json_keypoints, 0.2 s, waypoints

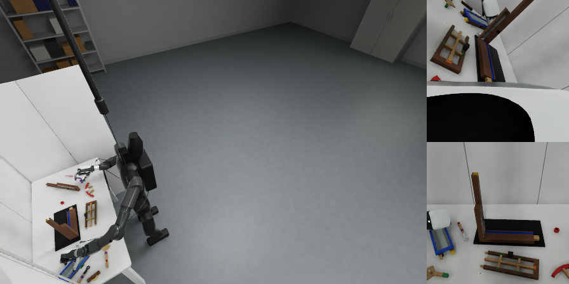R 404 -262 165, 54 80 -26, 66 -21 72, 44, tips -61 120 175, -55 187 167, -41 122 106, -58 127 97, -85 124 93. L 604 365 50, 53 49 -69, 50 -84 -21, 88, tips -4 97 189, -5 207 179, 5 124 115, 24 130 113, 45 130 116. Camera -29 1224 1692, -37 -59 -72, -84 53 0
{"right": {"points": [339.5, -358.0, 196.2, 383.1, -255.1, 142.0, 425.4, -268.7, 187.8], "thumb": [-61.1, 120.0, 174.8], "index": [-55.1, 186.9, 166.8], "middle": [-40.7, 121.9, 105.7], "ring": [-58.5, 127.2, 97.2], "little": [-85.2, 123.8, 92.6]}, "left": {"points": [540.4, 306.2, 132.9, 631.1, 319.0, 38.4, 577.1, 410.1, 60.9], "thumb": [-3.6, 96.6, 189.5], "index": [-5.3, 207.3, 179.4], "middle": [4.7, 123.7, 114.6], "ring": [23.5, 129.6, 112.7], "little": [44.6, 130.3, 116.5]}}

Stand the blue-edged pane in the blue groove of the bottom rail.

{"right": {"points": [339.5, -358.2, 196.3, 380.9, -254.6, 139.8, 427.6, -269.7, 190.3], "thumb": [-61.0, 120.7, 174.7], "index": [-55.1, 186.8, 166.8]}, "left": {"points": [542.2, 308.1, 122.2, 634.5, 318.3, 26.9, 577.7, 415.1, 51.5], "thumb": [-3.7, 96.9, 189.5], "index": [-5.3, 207.0, 179.5]}}
